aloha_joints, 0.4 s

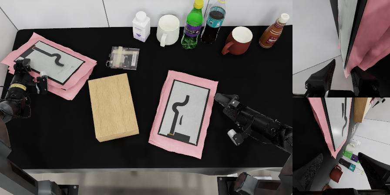R joints -35 86 -19 -90 -59 -75, 275 -267 83, 66 58 -47, 18 49 85, 100. L joints 21 107 -46 26 -39 89, 460 428 78, 92 9 -39, -40 20 -89, 39. Camera -11 -3 857, 39 0 -92, -4 -100 -1
[0.372, 1.871, -0.798, 0.447, -0.676, 1.551, 0.39, -0.615, 1.499, -0.333, -1.565, -1.032, -1.301, 1.00]

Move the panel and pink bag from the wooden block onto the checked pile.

[0.421, 1.882, -0.735, 0.483, -0.684, 1.593, 0.46, -0.615, 1.499, -0.333, -1.565, -1.032, -1.301, 1.00]
